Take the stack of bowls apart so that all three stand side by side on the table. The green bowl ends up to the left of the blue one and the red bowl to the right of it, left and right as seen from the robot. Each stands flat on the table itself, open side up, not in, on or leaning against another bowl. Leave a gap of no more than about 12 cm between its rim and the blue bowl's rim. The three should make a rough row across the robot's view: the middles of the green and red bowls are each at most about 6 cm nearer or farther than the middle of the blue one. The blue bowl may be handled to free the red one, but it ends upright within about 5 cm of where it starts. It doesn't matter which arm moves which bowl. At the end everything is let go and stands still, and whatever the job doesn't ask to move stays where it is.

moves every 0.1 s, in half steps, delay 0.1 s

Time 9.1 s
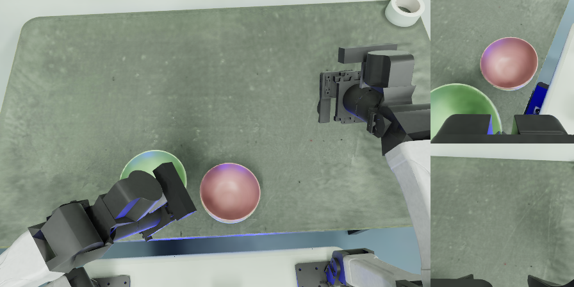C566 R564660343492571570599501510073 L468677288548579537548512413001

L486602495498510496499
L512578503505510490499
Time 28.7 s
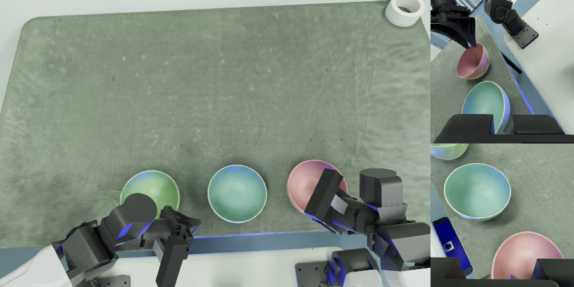C566 R553688294448575541548486587027 L489682285584554509471557423000

R501496484492498497500
R501492490
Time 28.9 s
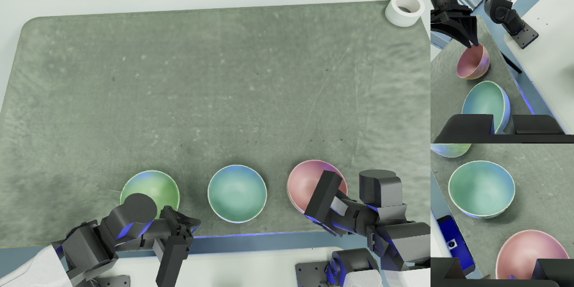C566 R553689293448576540547487587027 L489682285584554509471557423000

R501492492
R502492494
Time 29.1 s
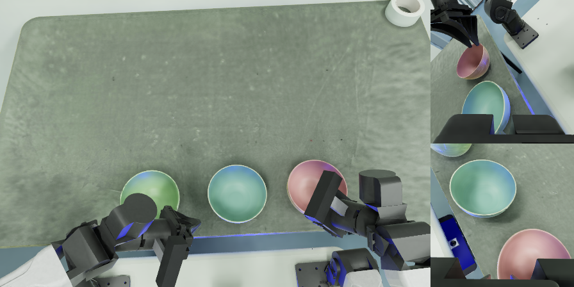C566 R553688292448576539547488587027 L489682285584554509471557423000

R502496496
hold
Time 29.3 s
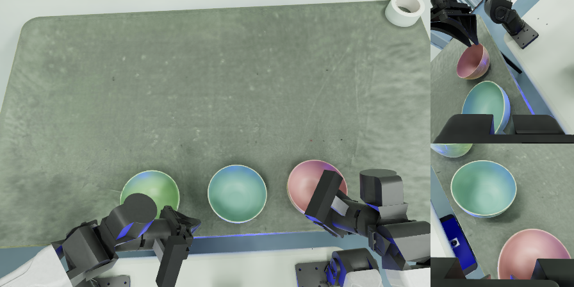C566 R553688292448576538547488587027 L489682285584554509471557423000

hold
hold
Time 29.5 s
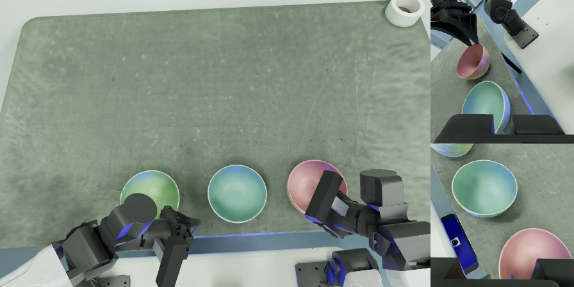C566 R553688292448577538547489587027 L489682285584554509471557423000

hold
hold
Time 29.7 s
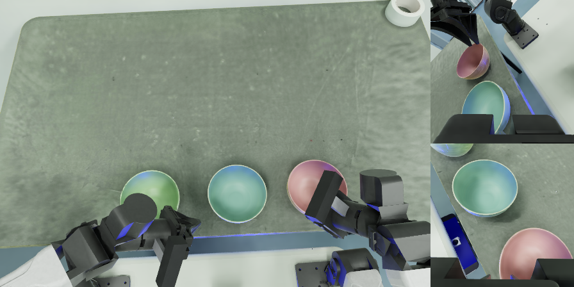C566 R553688292448577538547489587027 L489682285584554509471557423000

hold
hold
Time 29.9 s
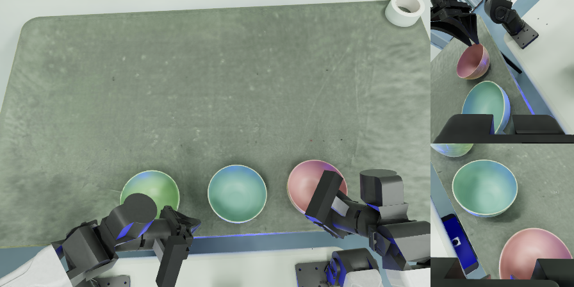C566 R553688292448577538547489587027 L489682285584554509471557423000

hold
hold
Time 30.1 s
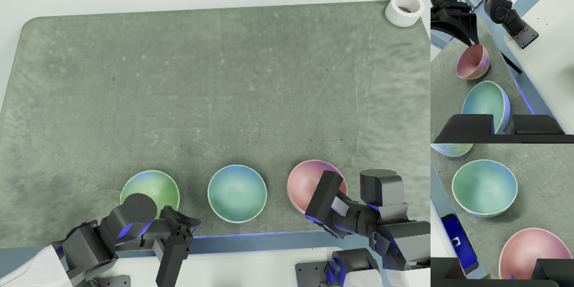C566 R553688292448577538547489587027 L489682285584554509471557423000

hold
hold
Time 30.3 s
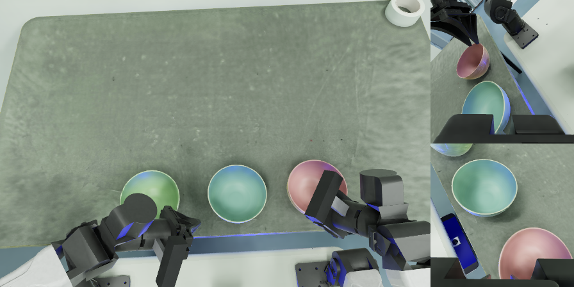C566 R554688292449577538547489587027 L489682285584554509471557423000

hold
hold
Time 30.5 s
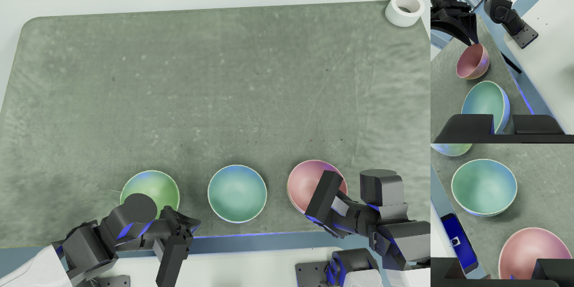C566 R554688292449577538547489587027 L489682285584554509471557423000

hold
hold
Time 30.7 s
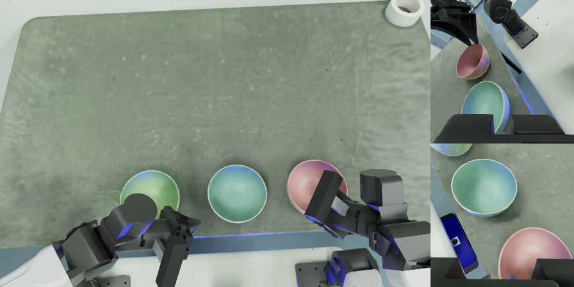C566 R554688292449577538547489587027 L489682285584554509471557423000

done
